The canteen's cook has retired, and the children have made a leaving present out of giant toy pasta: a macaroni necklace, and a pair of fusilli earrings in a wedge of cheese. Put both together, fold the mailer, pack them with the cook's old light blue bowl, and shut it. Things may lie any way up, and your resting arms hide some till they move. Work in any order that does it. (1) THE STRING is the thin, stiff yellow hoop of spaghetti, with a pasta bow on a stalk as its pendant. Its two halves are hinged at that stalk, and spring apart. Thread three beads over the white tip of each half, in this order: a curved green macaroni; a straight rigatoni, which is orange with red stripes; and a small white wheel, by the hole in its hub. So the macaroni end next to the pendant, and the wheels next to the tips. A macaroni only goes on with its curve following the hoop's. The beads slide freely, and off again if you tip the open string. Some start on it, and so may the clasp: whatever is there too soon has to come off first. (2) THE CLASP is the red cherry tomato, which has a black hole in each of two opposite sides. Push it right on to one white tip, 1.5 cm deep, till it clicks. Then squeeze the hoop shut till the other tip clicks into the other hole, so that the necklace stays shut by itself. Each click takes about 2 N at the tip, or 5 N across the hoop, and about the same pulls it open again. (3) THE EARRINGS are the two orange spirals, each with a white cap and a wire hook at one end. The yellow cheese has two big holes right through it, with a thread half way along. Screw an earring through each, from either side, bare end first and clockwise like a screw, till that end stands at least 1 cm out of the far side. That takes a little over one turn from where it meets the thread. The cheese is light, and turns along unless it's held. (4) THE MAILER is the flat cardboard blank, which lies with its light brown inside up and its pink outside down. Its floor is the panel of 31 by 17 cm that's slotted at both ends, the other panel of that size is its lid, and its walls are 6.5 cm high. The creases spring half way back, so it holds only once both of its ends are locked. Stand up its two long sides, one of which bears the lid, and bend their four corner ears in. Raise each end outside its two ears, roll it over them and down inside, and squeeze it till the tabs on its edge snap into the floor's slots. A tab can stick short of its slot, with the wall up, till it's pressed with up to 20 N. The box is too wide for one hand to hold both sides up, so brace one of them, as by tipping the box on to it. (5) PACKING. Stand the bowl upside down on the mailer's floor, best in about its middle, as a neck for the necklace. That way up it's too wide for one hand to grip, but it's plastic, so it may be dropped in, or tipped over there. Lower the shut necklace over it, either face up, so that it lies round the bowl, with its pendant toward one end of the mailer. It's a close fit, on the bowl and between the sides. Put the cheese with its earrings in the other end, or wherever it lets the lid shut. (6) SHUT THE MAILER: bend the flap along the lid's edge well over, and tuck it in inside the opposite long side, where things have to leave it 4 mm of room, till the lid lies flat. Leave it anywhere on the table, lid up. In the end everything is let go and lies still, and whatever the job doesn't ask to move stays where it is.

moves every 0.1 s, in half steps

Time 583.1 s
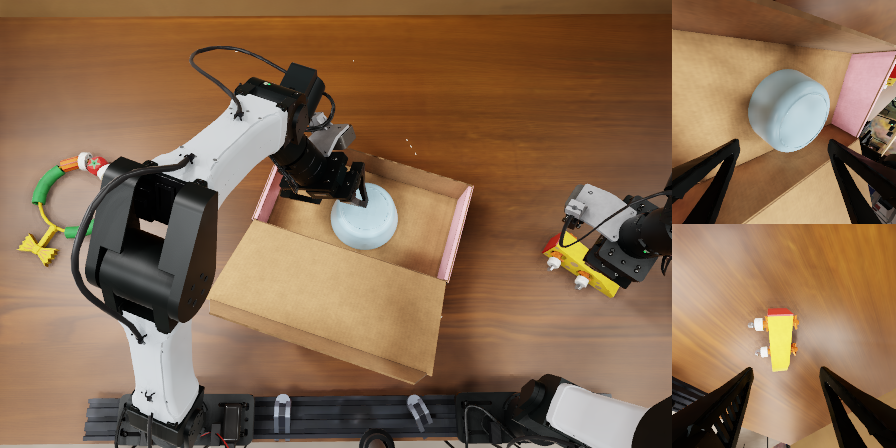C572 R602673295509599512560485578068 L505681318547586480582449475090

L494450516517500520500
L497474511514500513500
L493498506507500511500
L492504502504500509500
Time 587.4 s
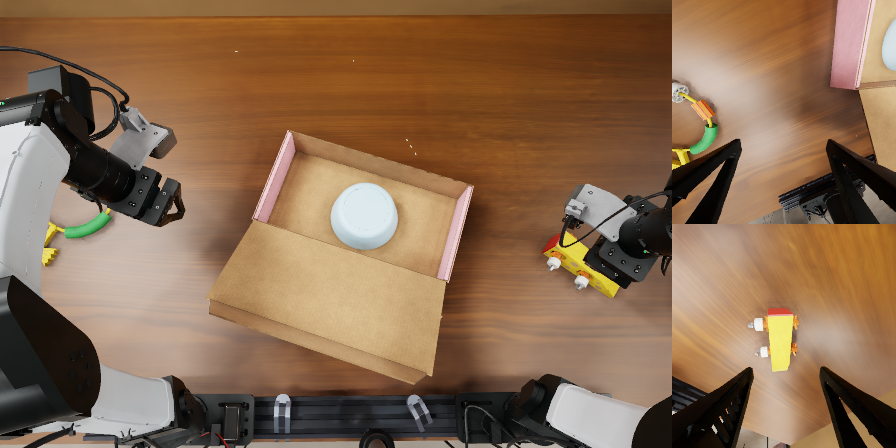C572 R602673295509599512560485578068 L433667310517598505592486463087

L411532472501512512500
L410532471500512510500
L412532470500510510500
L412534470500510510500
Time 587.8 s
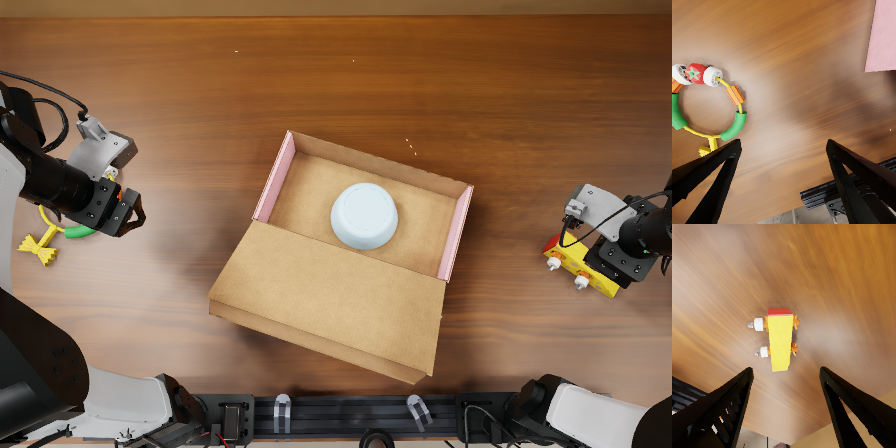C572 R602673295509599512560485578068 L418668309511599510592494461087

L414536470498510509500
L416540469496510507500
L417544471496510507500
L416548475496510507500
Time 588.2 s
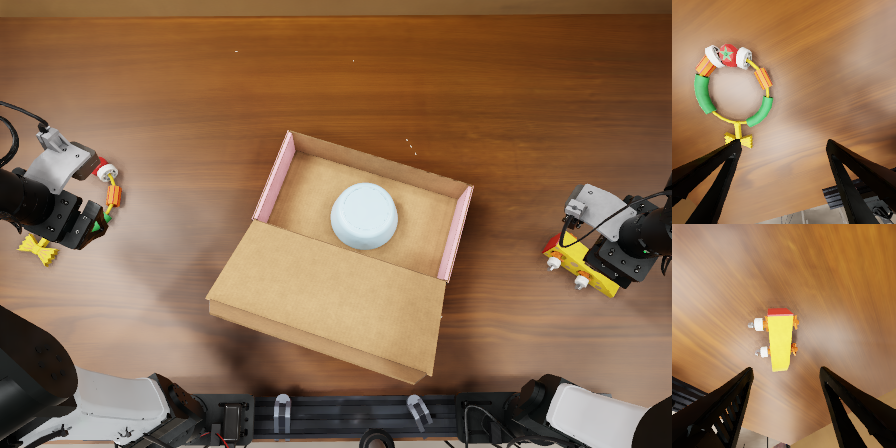C572 R602673295509599512560485578068 L405669306505599514592501460087

L416548475495510505500
L414546478497510505500
L411542481499510506500
L416540484499510506500
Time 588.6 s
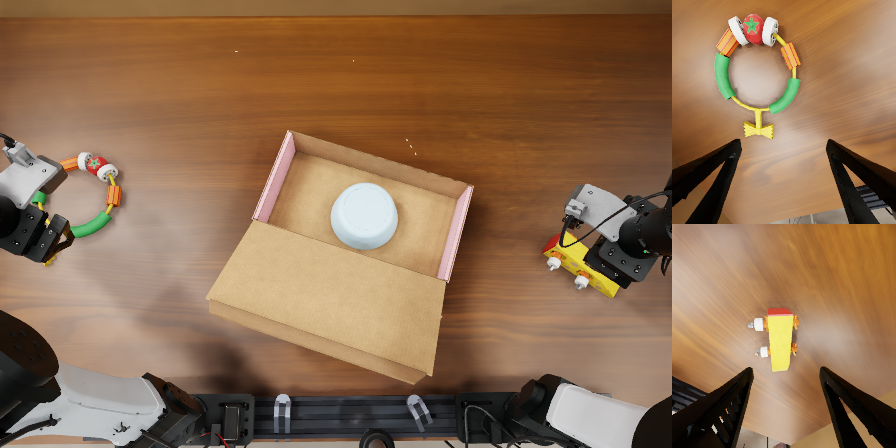C572 R602673295509599512560485578068 L389672303500599516591507458087

L441538488497510503500
L452538489497508503500
L454538491498506500500
L454538489498504500500
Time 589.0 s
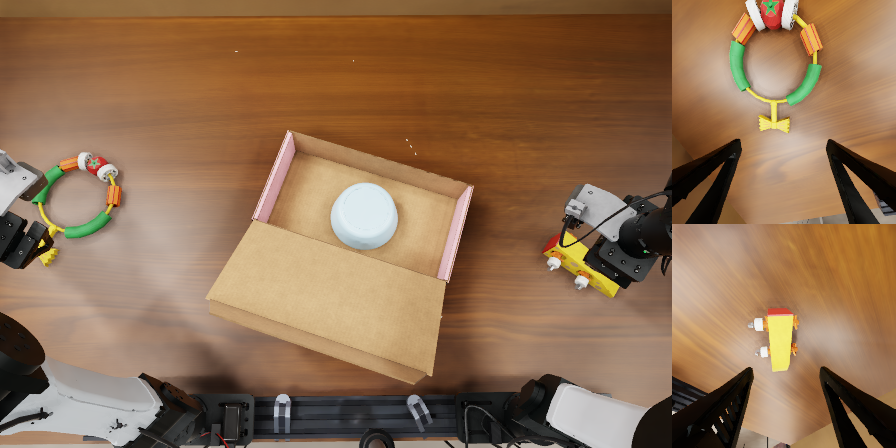C572 R602673295509599512560485578068 L381674302497598518589511456087

L460538489
L469536491
L473536492498504499500
L475536492
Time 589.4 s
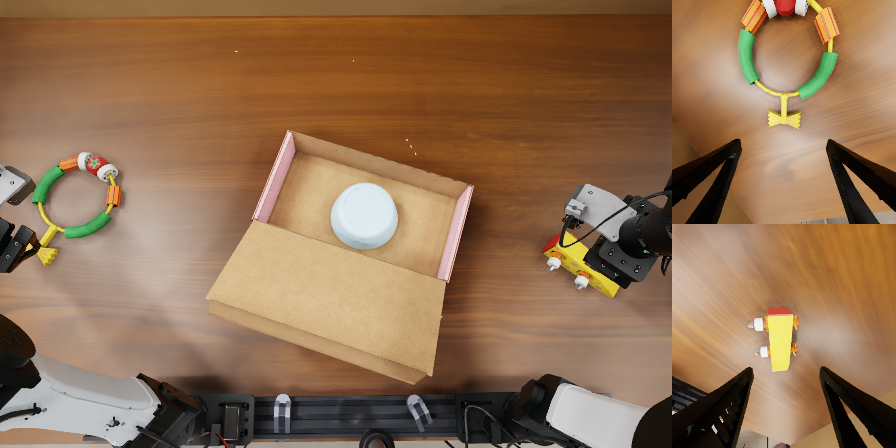C572 R602673295509599512560485578068 L376674301495598519588513455087

L479536491
L481538490497502495500
L480536493
L484534496
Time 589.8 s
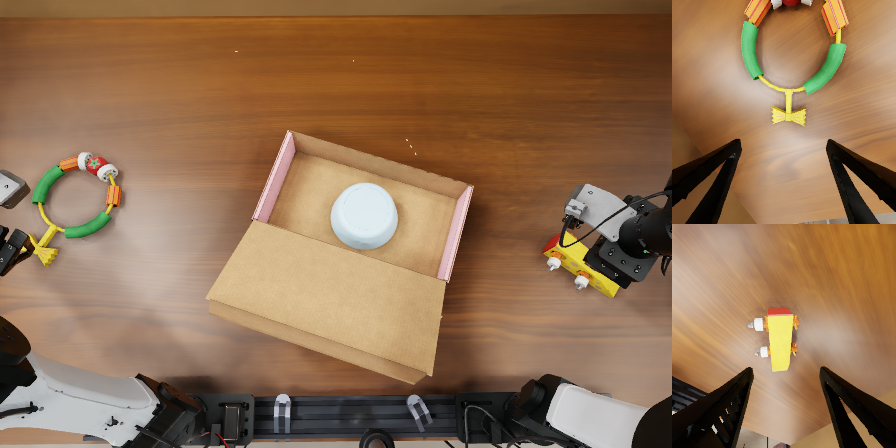C572 R602673295509599512560485578068 L374675300494598519588514455087

L489532497
L493532498497500495500
L495532497497500495500
L495532497497500495500
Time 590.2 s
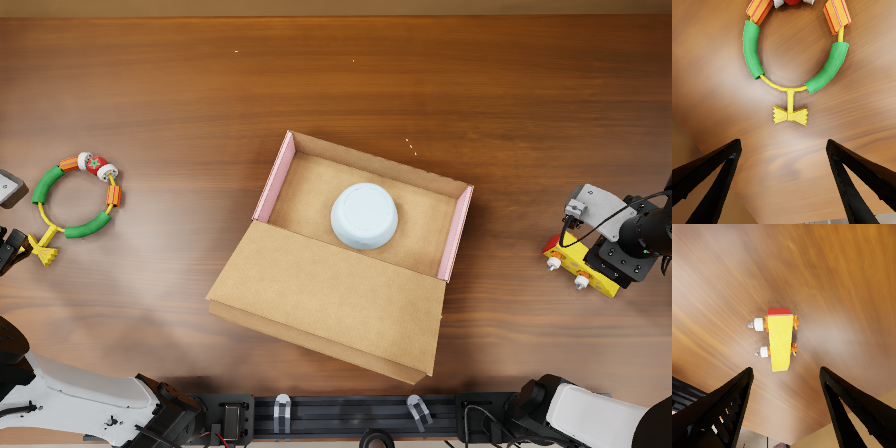C572 R602673295509599512560485578068 L373676301494598519588514454087

L495532497497500495500
L499526494497500495500
L499516496
L500506498
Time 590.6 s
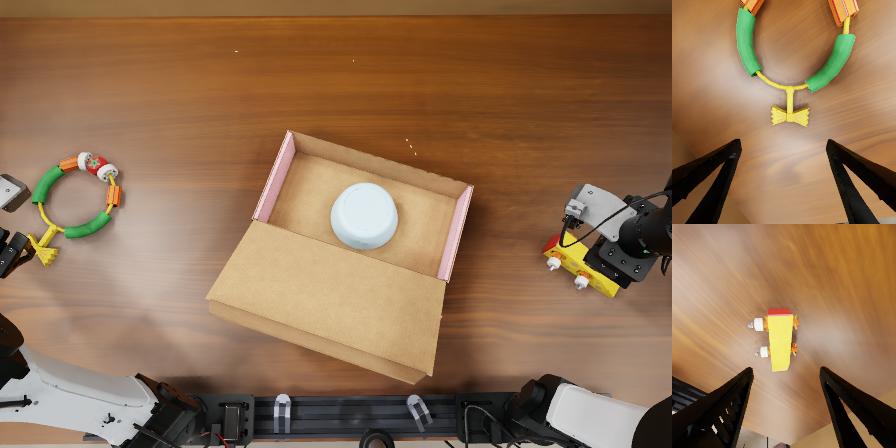C572 R602673295509599512560485578068 L373679300496598518588512454087

L502504500
L502504500
L502502500
L502502500
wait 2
L502530501497500495500
L503552503494500491500
L505564503491500490500
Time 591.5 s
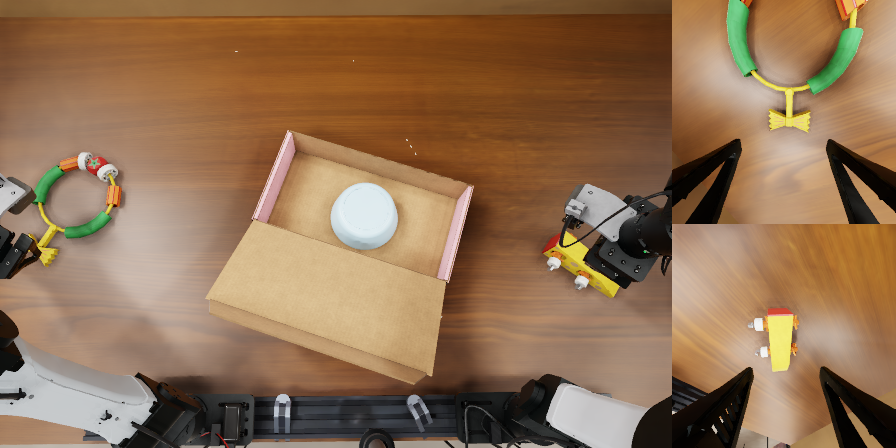C572 R602673295509599512560485578068 L372684300499599516588508454087

L504540501494500493500
L503528503
L503524505500500498500
L507532502497500495500
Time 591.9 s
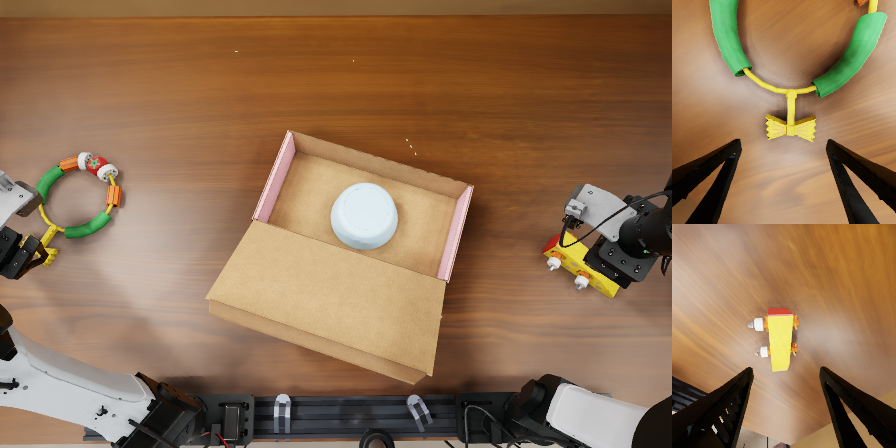C572 R602673295509599512560485578068 L372690301501599515588506454087

L510532498494500493500
L508528500497500495500
L505520503
L506518501497500497500
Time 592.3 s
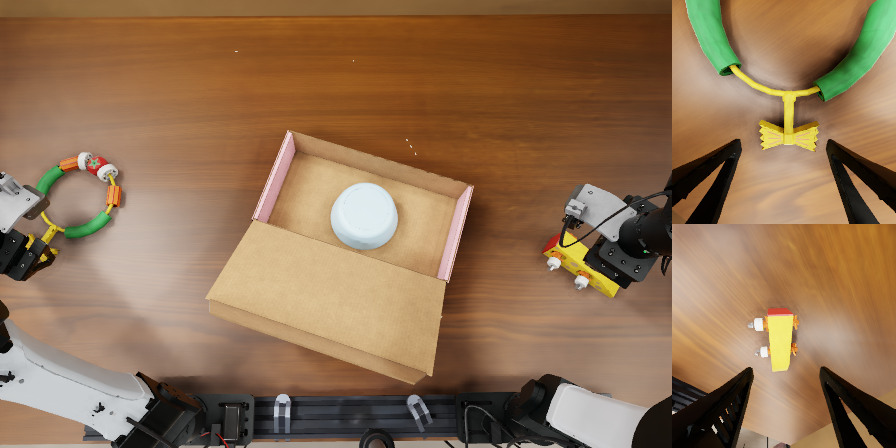C572 R602673295509599512560485578068 L372694301503599514589504454087

L508520500
L508520500
L504512501
L504506499
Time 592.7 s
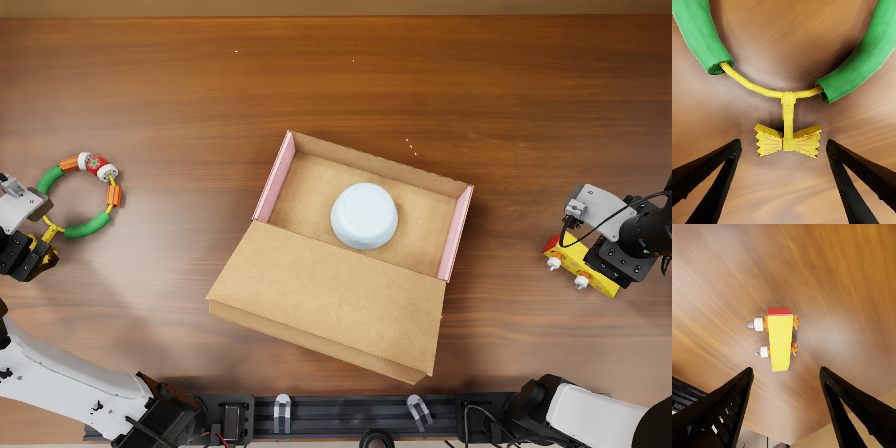C572 R602673295509599512560485578068 L372696301504599513589502454087

L506504499
L506504499
L506504499
L506504499
L506504499
L506504499
L506504499
L506504499
L506504499
L504502499
hold
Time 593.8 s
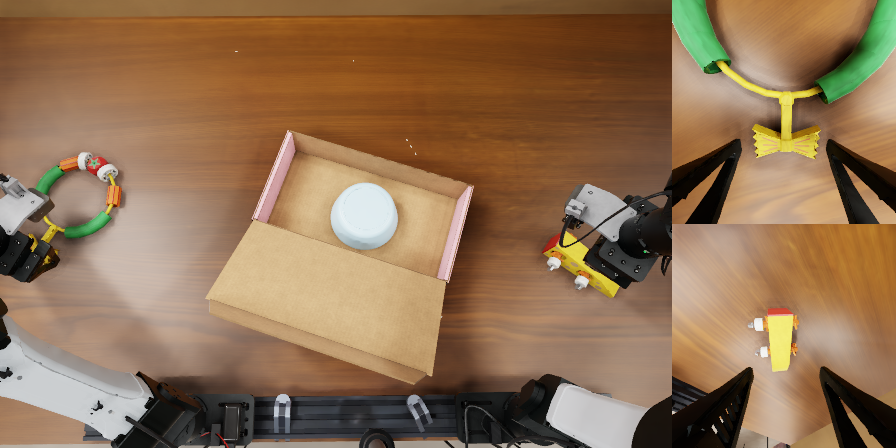C572 R602673295509599512560485578068 L373696301504599512589502454087

hold
hold
L502500501500500500463
L502500500498500500463
L502500500498500500484
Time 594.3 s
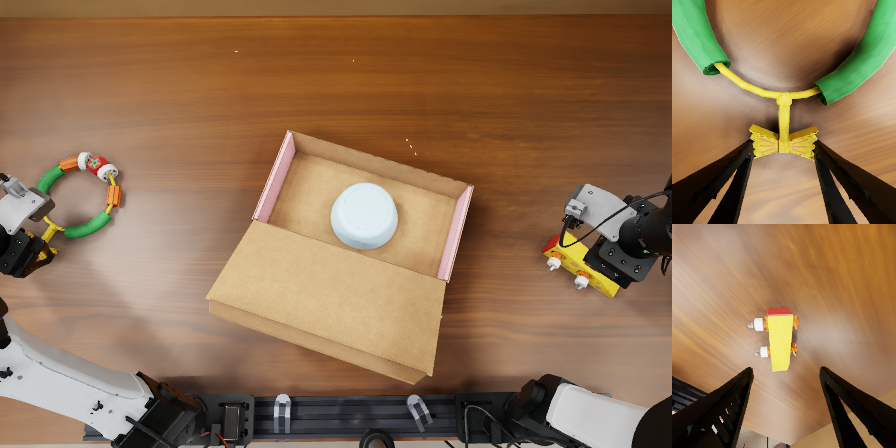C572 R602673295509599512560485578068 L373696301504599512589502454060

L500500500500500500491
L500500498500500500491
L500500498500500500491
L501462498
L504426499500502500490
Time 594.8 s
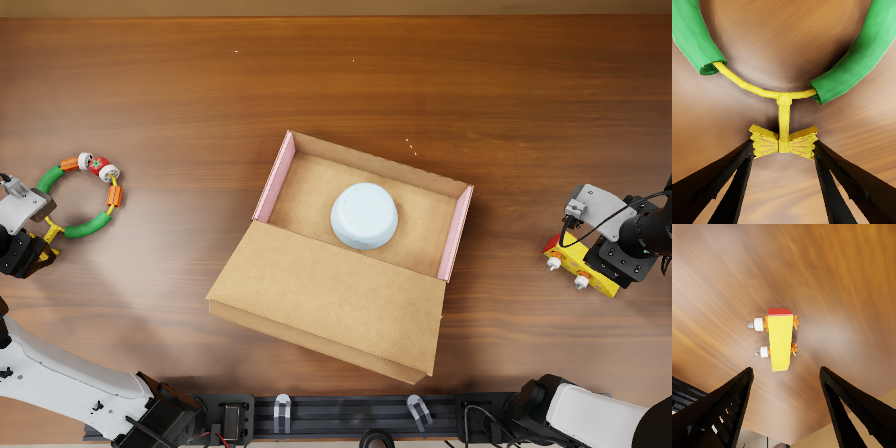C572 R602673295509599512560485578068 L375696300507599510589498454060

L528400512501512504490
L541380531509524512490
L554388542514532515490
L560410541516532515490
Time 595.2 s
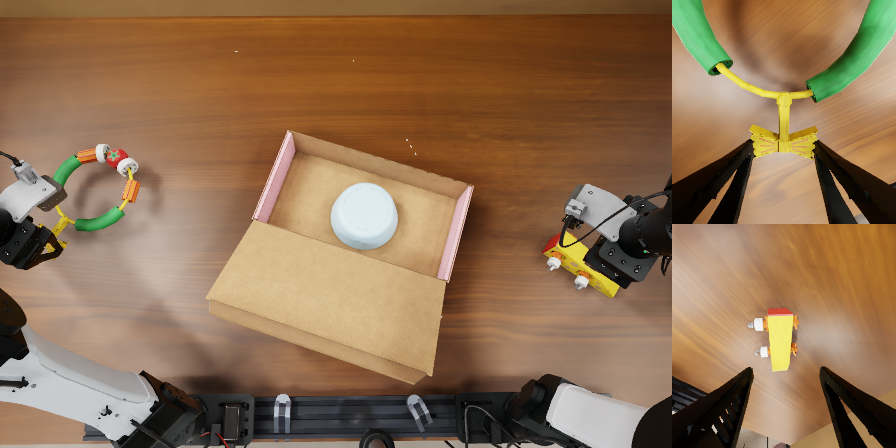C572 R602673295509599512560485578068 L384684302508599508584497445060

L566436527511532510490
L577450518505532505490
L577454518505532505490
L575452519508532506490
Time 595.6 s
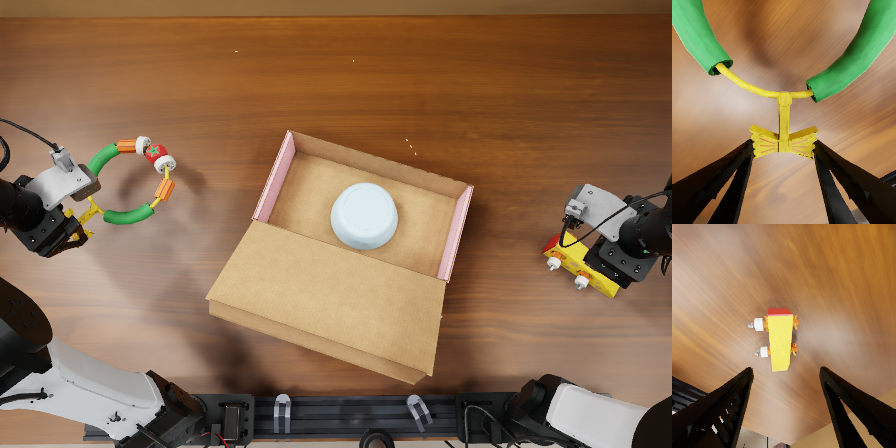C572 R602673295509599512560485578068 L398680306509599507573498432060

L577452518508532506490
L579454518508532506490
L579458518507532504490
L578460516507532504490
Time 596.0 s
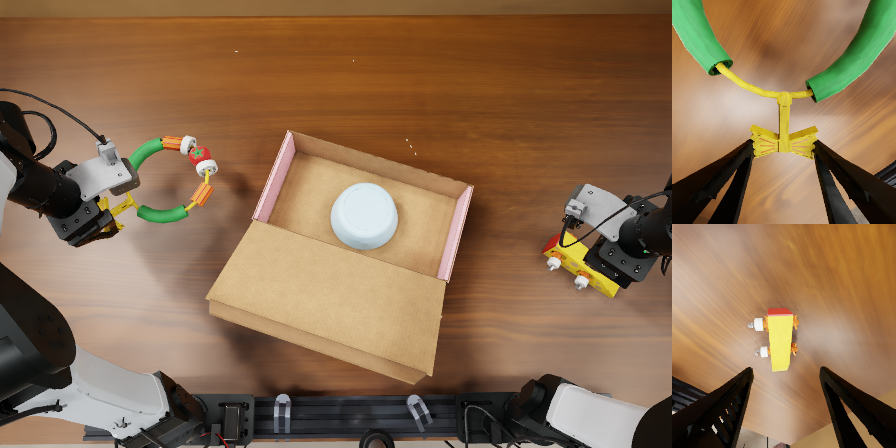C572 R602673295509599512560485578068 L412676309509599505560499420060

L578462516507532504490
L578462516507532504490
L579462518507532504490
L579464518507532502490
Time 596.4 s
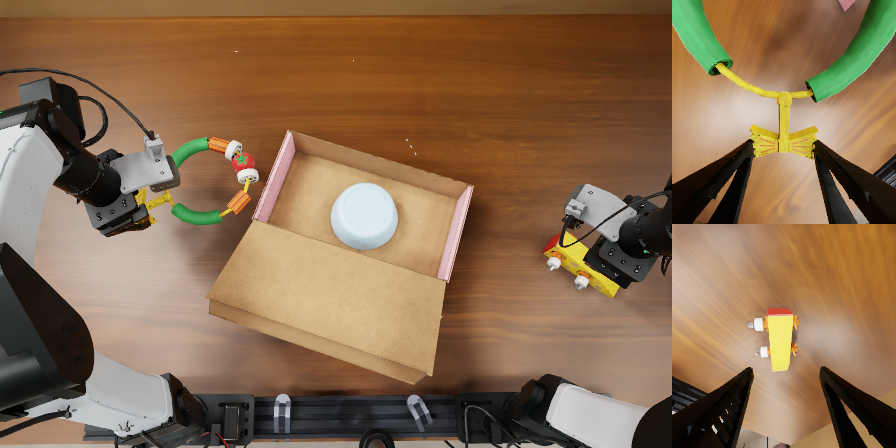C572 R602673295509599512560485578068 L424675311509600503547498412060

L579464518507532502490
L578462522509530502490
L577460526511530503490
L576458533513530503490
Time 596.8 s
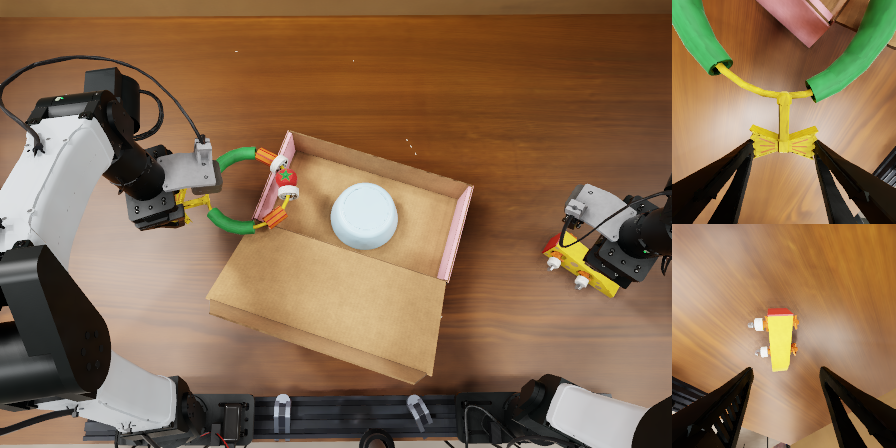C572 R602673295509599512560485578068 L441674312509600498527496404060

L577458535513530501490
L578462534513530501490
L578470534510528500490
L580478532506528501490
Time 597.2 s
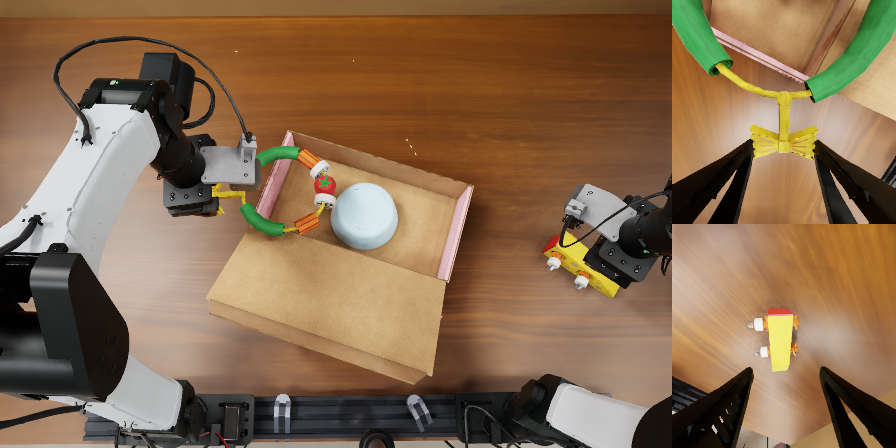C572 R602673295509599512560485578068 L455671315509600499510499400060

L580480532506528501490
L580480534506530501490
L582482533506530499490
L582484533506530499490
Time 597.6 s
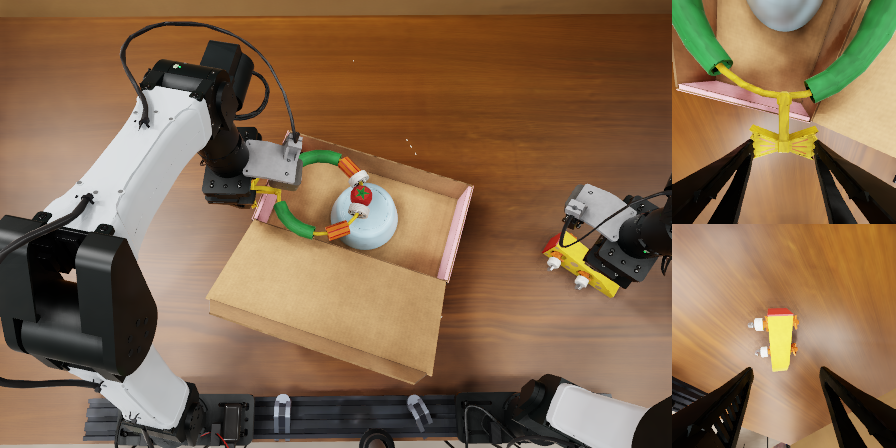C572 R602673295509599512560485578068 L469671318508600497494498400060

L577486530506528499490
L554484526508522498490
L543484524508518498490
L539484523508518498490
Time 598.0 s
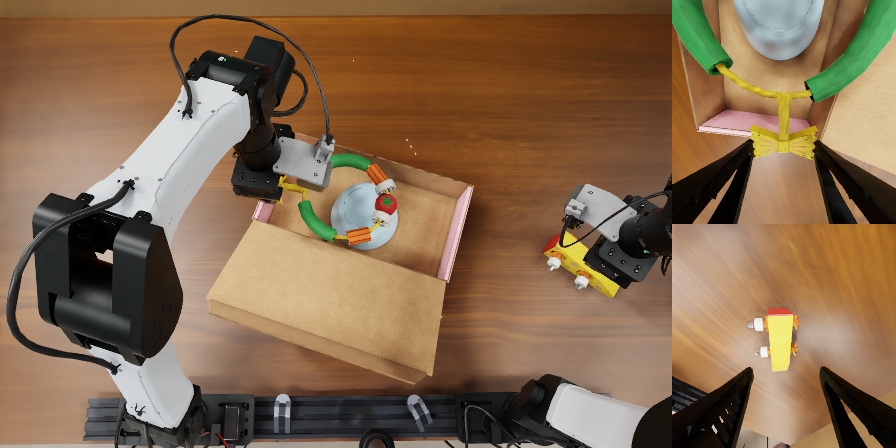C572 R602673295509599512560485578068 L478672320507600496483498402060

L541486523505518497490
L537488518505516497490
L530486520505514497490
L527484518507512496490
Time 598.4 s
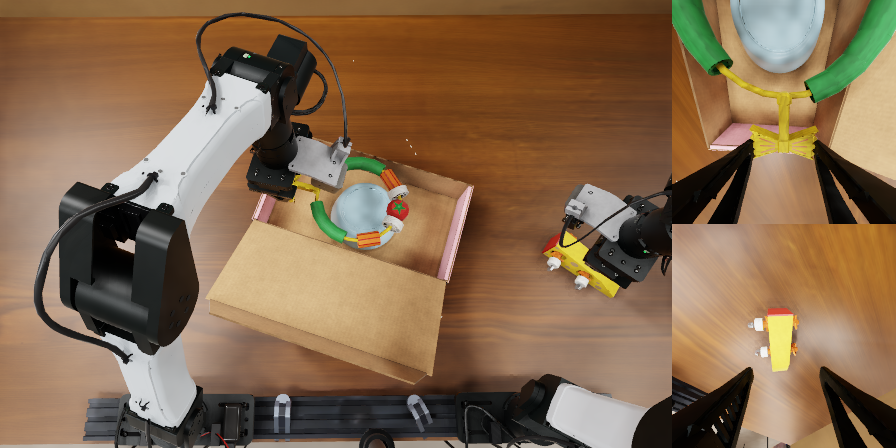C572 R602673295509599512560485578068 L483673321506600495476497403060

L525482519507510496490
L525484517505510497490
L523484519505510497490
L523484517505510497490
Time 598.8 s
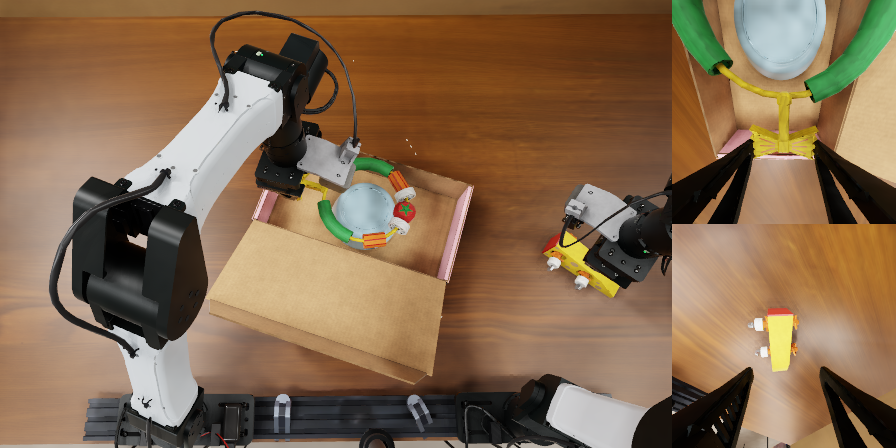C572 R602673295509599512560485578068 L486674322506600495473497404060

L516482515505508497490
L512480514507506496490
L507480513507506496490
L507480513507504496490
L507482513505504497490
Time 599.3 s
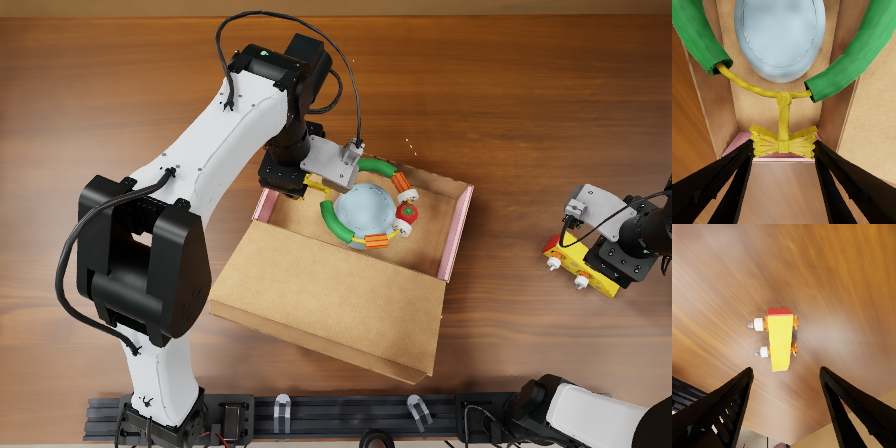C572 R602673295509599512560485578068 L487674322506600495471497404060

L507480513505504497490
L507482513505504497490
L503490505
L502496501
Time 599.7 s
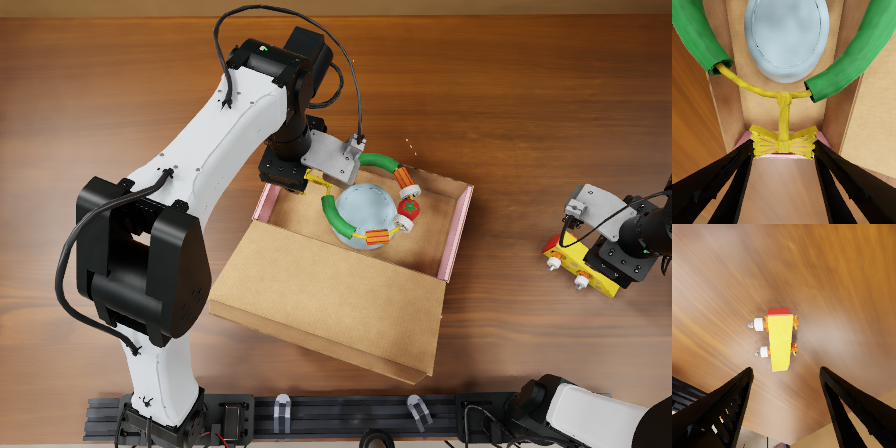C572 R602673295509599512560485578068 L487672324507600497470500405060

L502496500
L502496500
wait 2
R500530500495500503500 L500522500503498503490
R500560500489500507500 L500548498504498507490
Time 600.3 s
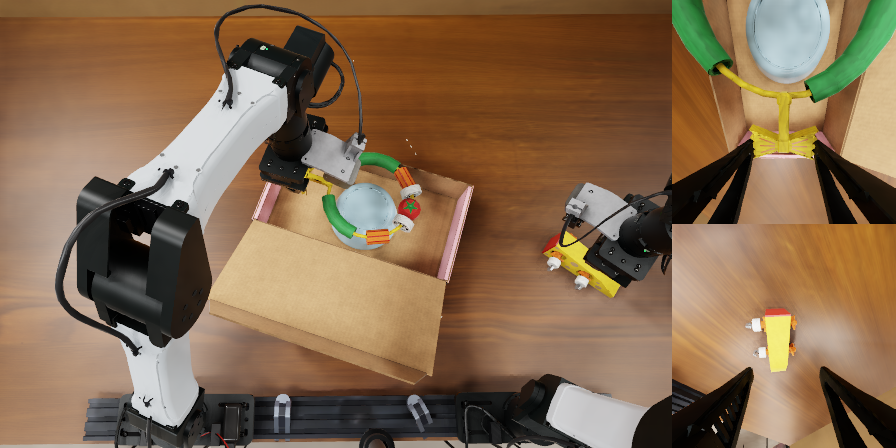C572 R602674296509599513560484578068 L488673325508600499469502405060

R497580497482500509500 L494564491503498512490
R493594487476500512500 L487566482497498513490
R493592489478500512500 L484560485496496509490
R493586487480500511500 L485556489496494507490
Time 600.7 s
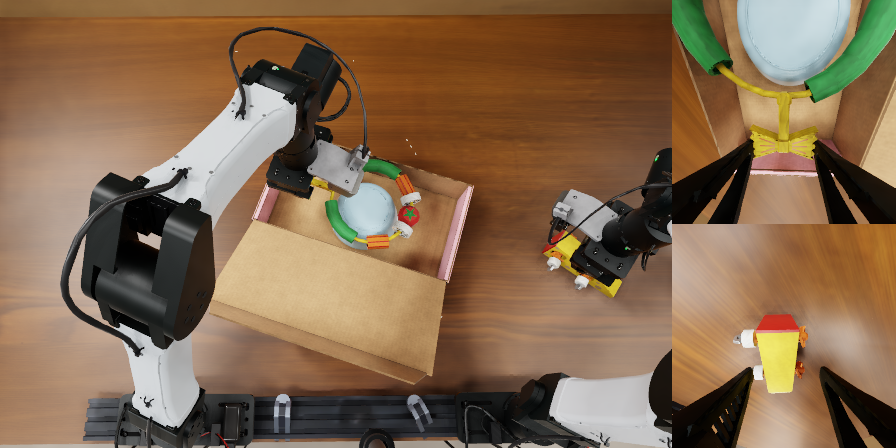C572 R603688297504600504561494579068 L489679325506600502467504406060

R492558485485500508500 L484560485494494508490
R493530487491500504500 L484562485494494508490
R494514491 L484550485494496508490
R496514493 L486538485493496506490
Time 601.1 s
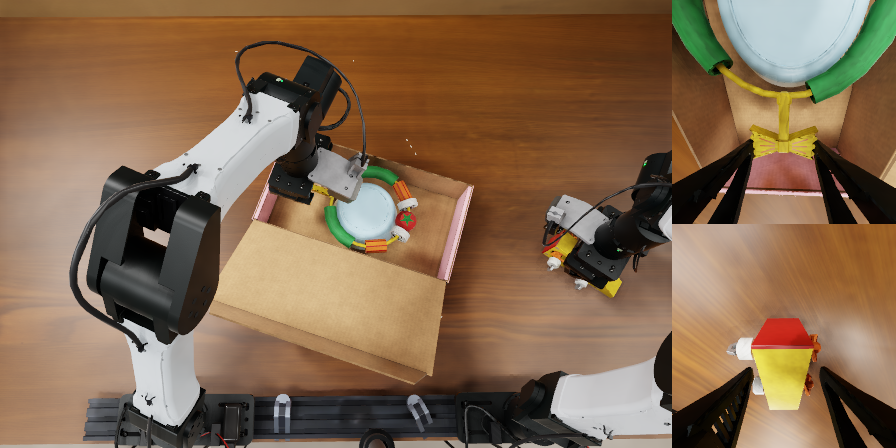C572 R602691296503600500561498579068 L489685325505600502468503405060

R496514493 L477526491495496505490
R496514493 L470524495495496505490
R496512491 L461524499495496505490
R496506493 L459524502495496505490
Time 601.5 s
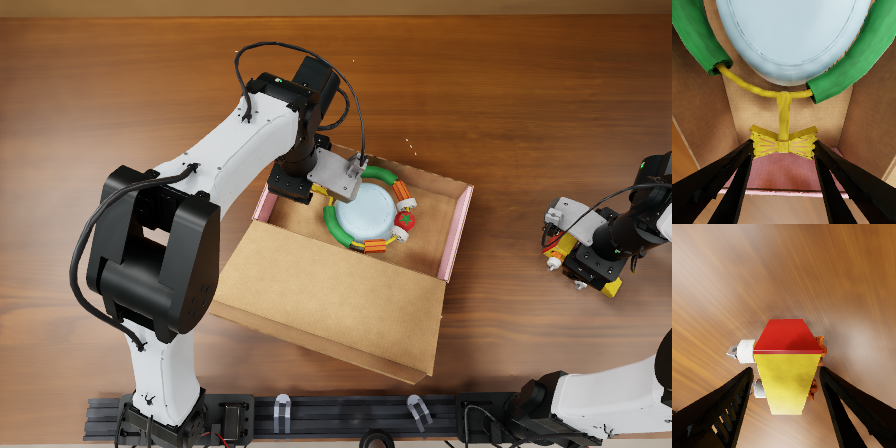C572 R602693295502600499561500579069 L488685325505600502468503405060

R497502497 L461524501495496505490
L463524499495496505490
L465524498495498505490
L463524501495498505490
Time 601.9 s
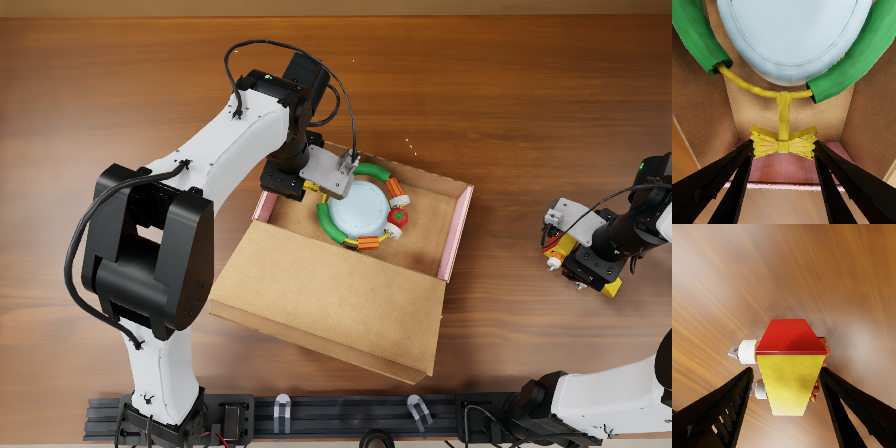C572 R602693295502600499561500579069 L485685326505600502468503405060

L465522500495496505490
L470522497495496505490
L476520496495496505490
L484522494495498505490
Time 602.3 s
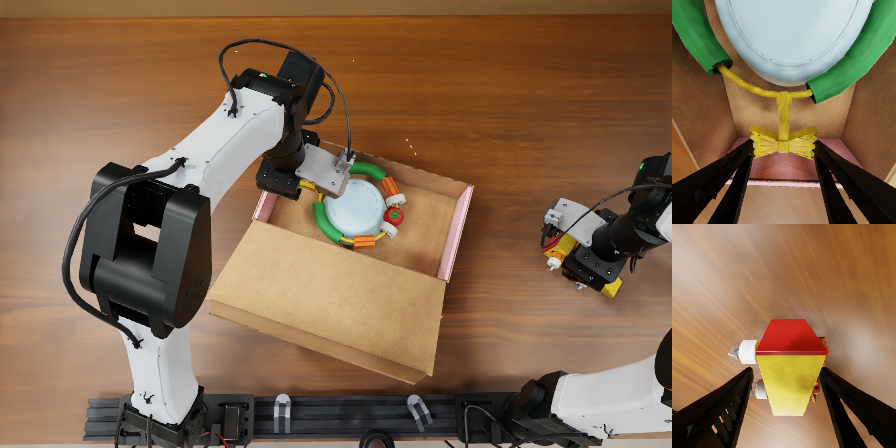C572 R602693295502600499561500579069 L484685327505600502468503405060

L490522492495496505490
L488522493495496505490
L484520494497496505490
L484518494497496505490
L484518494497496505490
L484518494497496505490
L484518494497496505490
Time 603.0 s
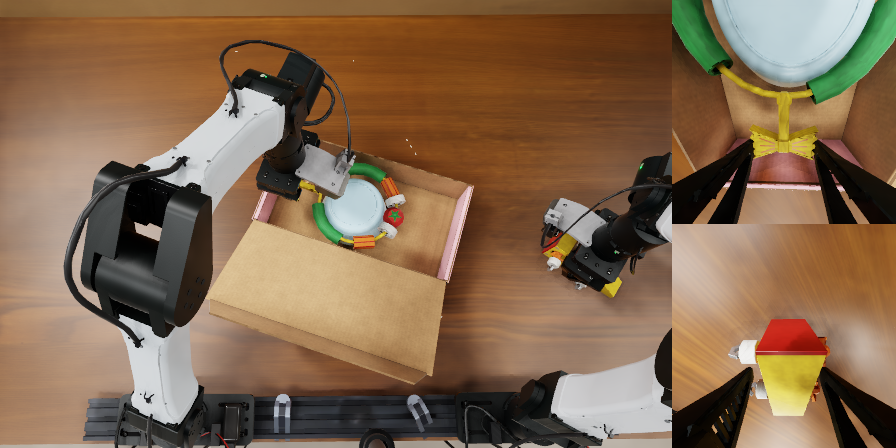C572 R602693295502600499561500579069 L484686327505600501468503405060

L484518494495496505490
L488514495497496503490
L491510496
L493504498
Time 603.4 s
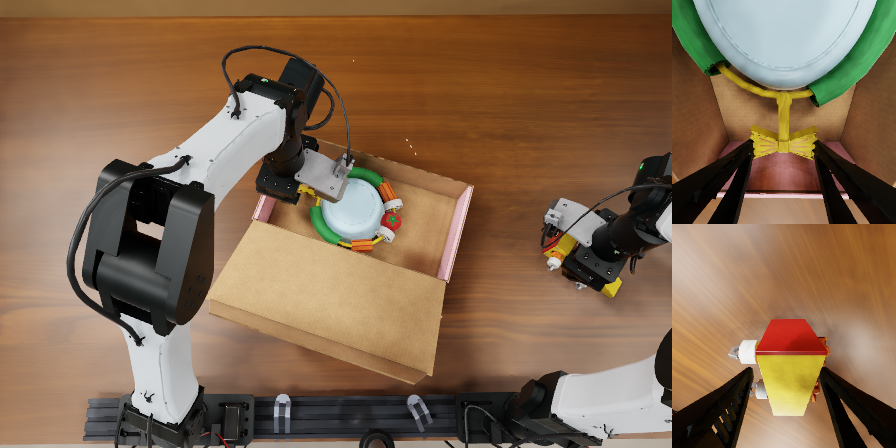C572 R602693295502600499561500579069 L483688326503600500468501405060

L496502499
hold
hold
hold
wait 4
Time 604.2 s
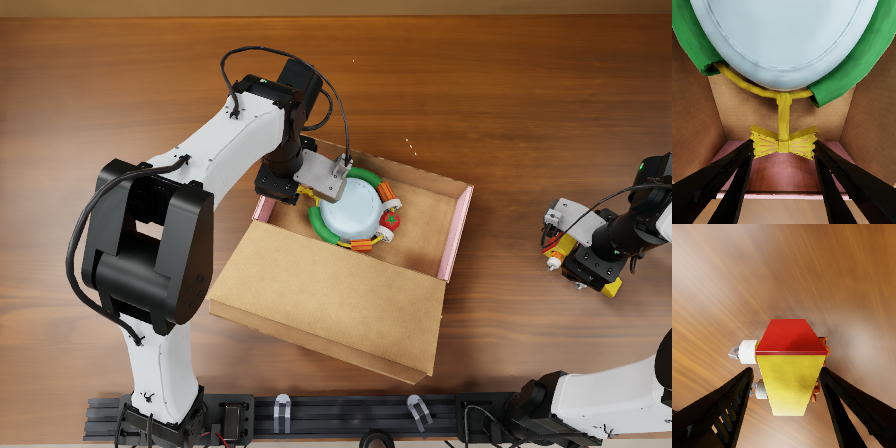C572 R602693295502600499561500579069 L482688326503600499469500405060

R500500500500500500460 L500498502500500500514
R500500500500500500460 L500500502
R500470500500500500474 L500500502500500500508
R498442500500500500489
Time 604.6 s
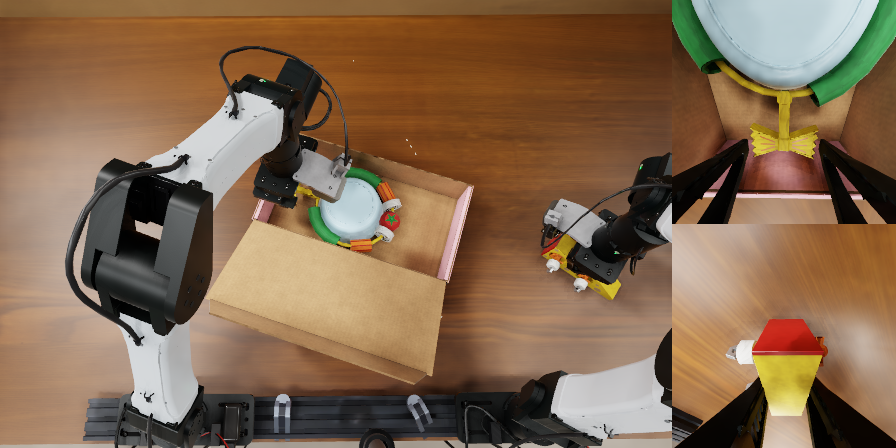C572 R601692293500600495561504579032 L482688326503600499469500405073

R502424508504500499489
R491402537515514492490 L502464500
R467396543515528492490 L502430500
R449414543513538493490 L491406513
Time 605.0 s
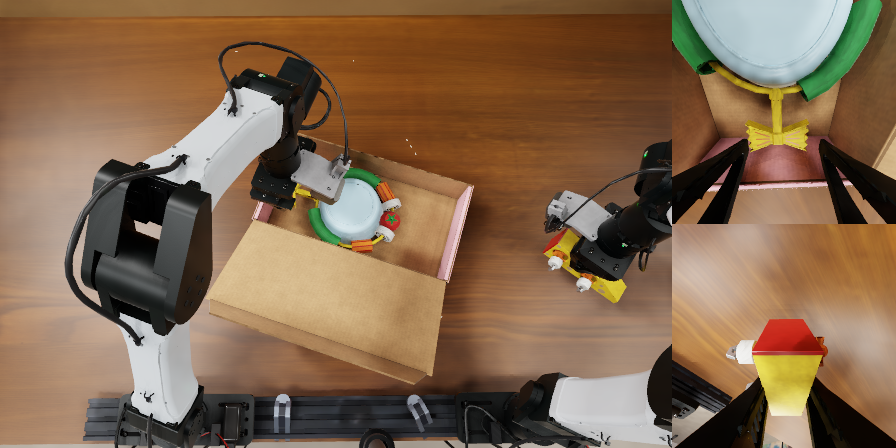C572 R596681293499600493566505575032 L481685323501600495470495405073

R445432544515546492490 L480396530512502497500
R455450536513542495490 L477406530513502495500
R456456531512542497490 L458418537515504494500
R454456532512542497490 L443428537514506497500
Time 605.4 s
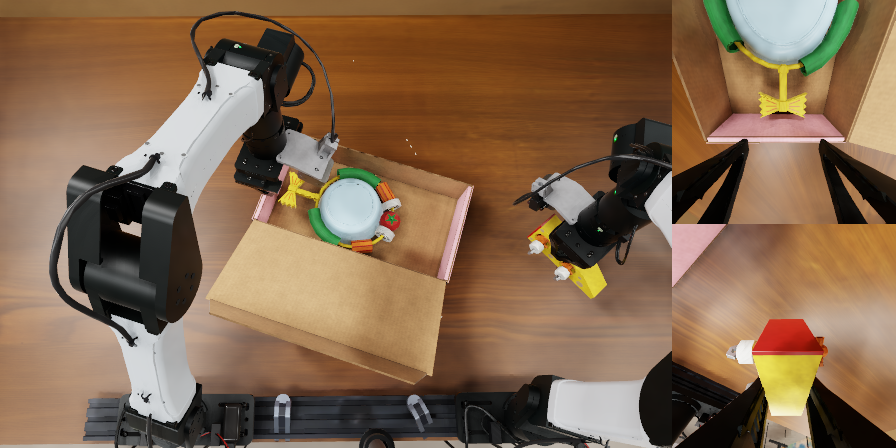C572 R587677296500600494579504562032 L475676327501600495472496404073

R451456535512542497490 L435436537512506497500
R439454538512548497490 L458446529512508497500
R430454540514554497490 L484458518512510497500
R421456540514558499490 L500466510510510498500
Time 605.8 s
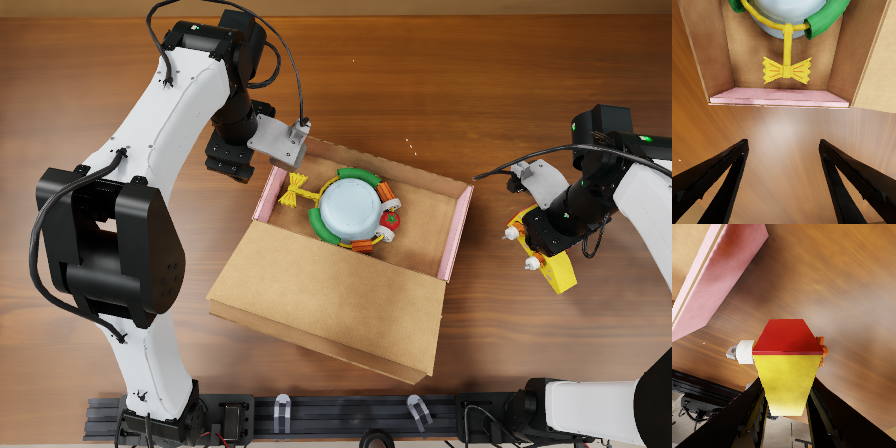C572 R576674299501600494589502545032 L467673330502600496473497404073

R421460538512562499490 L506468507508508498500
R420464536510564500490 L506468507508506498500
R418470537510564500490 L508468506508506498500
R416480535507564502490 L506472507508506498500
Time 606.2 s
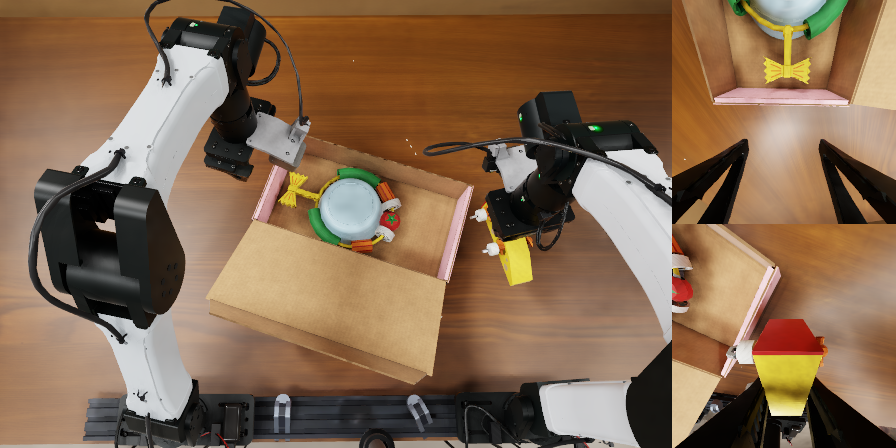C572 R563671303501600496598499520032 L467671331502600497471498404073

R415486533505566503490 L505478503506504499500
R420488534505562503490 L505484503
R427490530507556502490 L504492499
R439490527507548502490 L504498499
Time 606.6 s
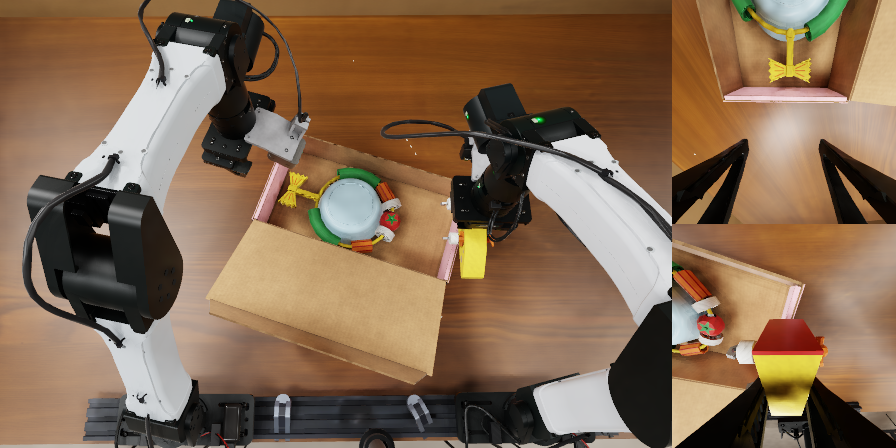C572 R551672305501600495600498493032 L467669331502600500470501405073

R449494527507540502490 L504500499
R457494527507534502490
R463494526507526502490
R467492525507520504490
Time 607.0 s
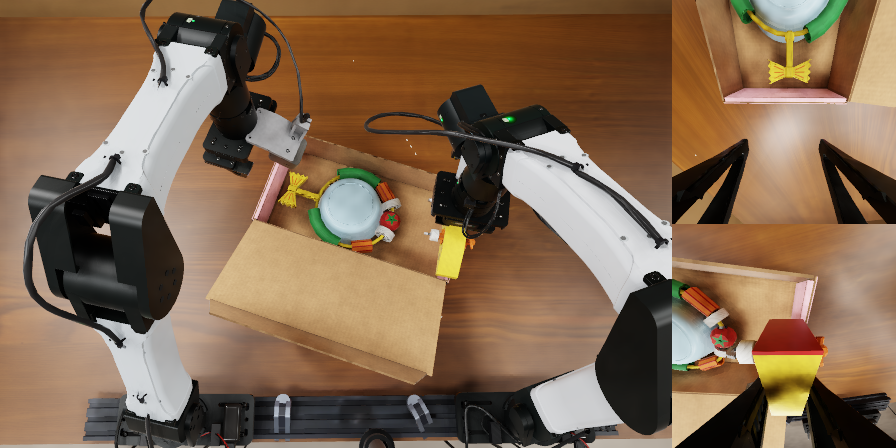C572 R546674306502600494597497477032 L468668331502600500469500405073

R469490526509516504490
R471490526509514504490
R469490524507512504490
R469490524507512504490
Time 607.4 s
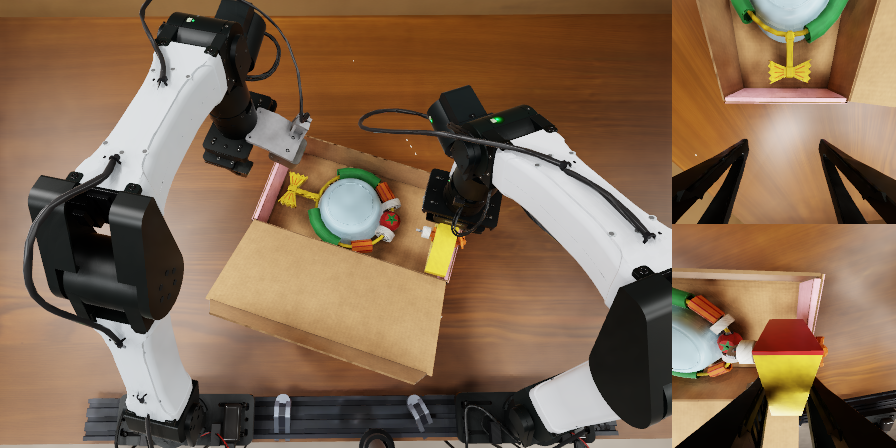C572 R544675307501600494595497470032 L468668331502600500469501405073

R473488523507508504490
R479486522507506504490
R482484521507502504490
R482484521507500504490
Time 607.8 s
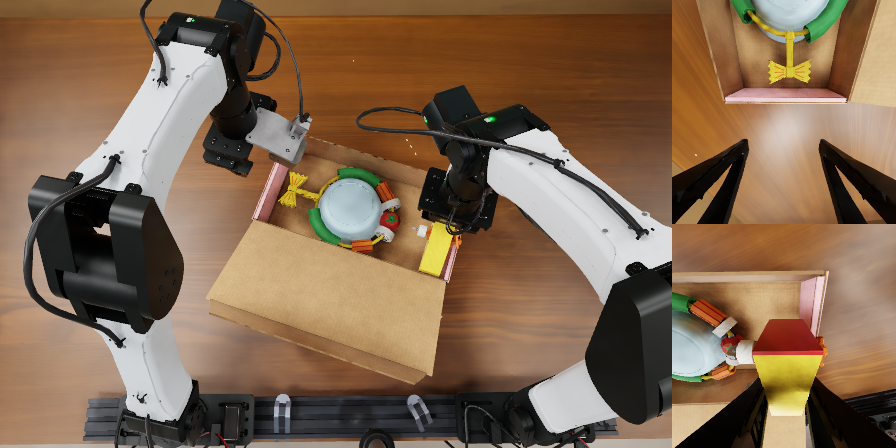C572 R543675307501600494594497467032 L468668331502600500469501405073

R484484520507500504490
R484486520507498504490
R487488515507498502490
R492494508
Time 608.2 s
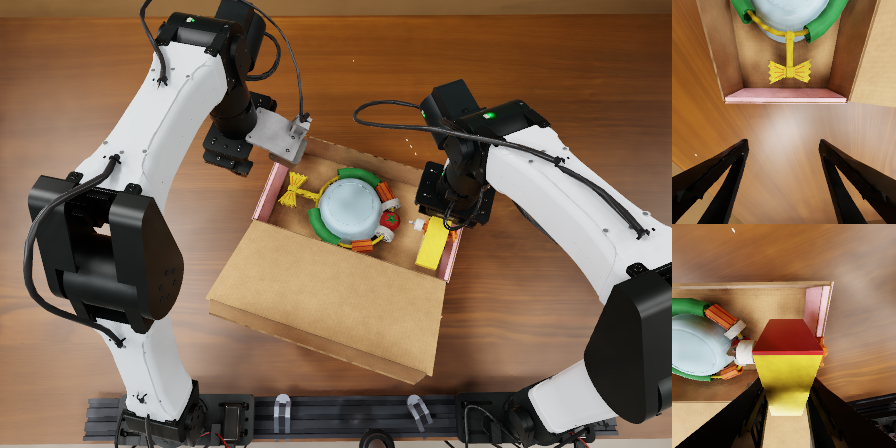C572 R541674309500600497594499467032 L468668331502600500469501405073

R495496503
hold
hold
hold
R500506502 L498474490499490494488
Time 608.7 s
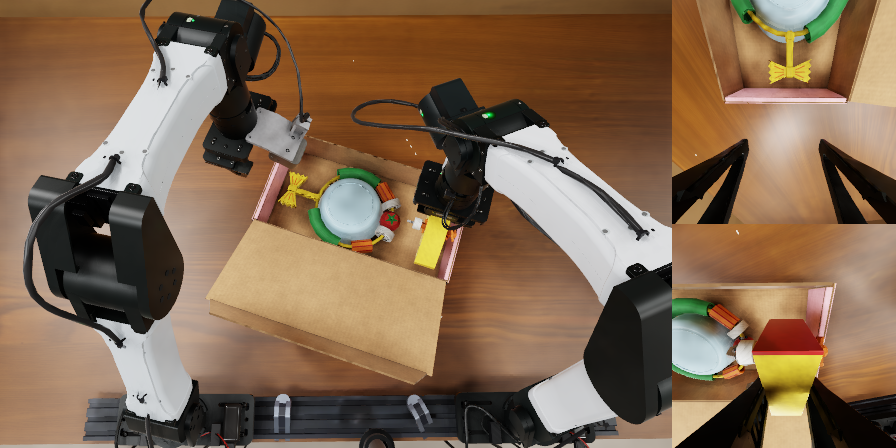C572 R541674310500600498595499468032 L468668331502600499470500405070

R499512502 L493446481497482488488
R500516500 L495422479500474484494
R502530493 L495408479504464476489
R504542491 L490408476505456472489
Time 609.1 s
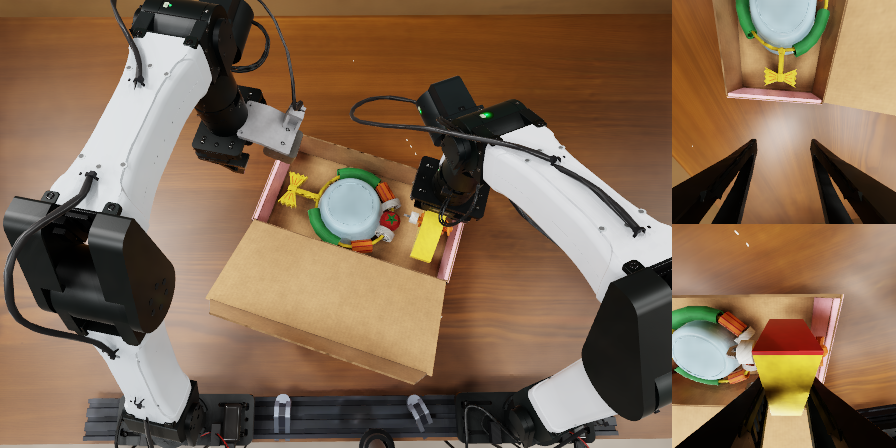C572 R540674312499600501595502468032 L468659327506600497476499403056

R506540484493500498490 L491438482504464476494
R508552475489500497490 L495452479502464475488
R509560477491500496490 L495458470499462469489
R508568475491500496490 L492462459493458465484
